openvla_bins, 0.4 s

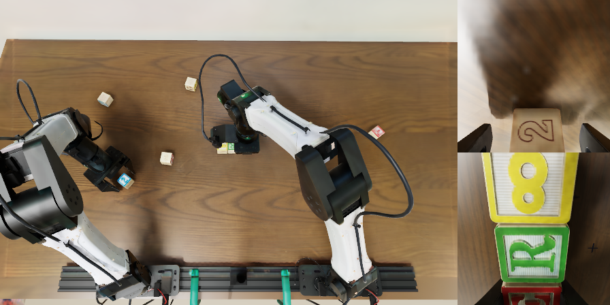R 48 -18 824, 1 35 94, -3 -94 35, 30. L -297 78 787, 32 54 78, 60 -75 27, 60. Camera 790, 1 -34 -94

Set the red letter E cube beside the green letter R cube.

128 129 129 129 129 128 154 128 128 128 128 129 128 56
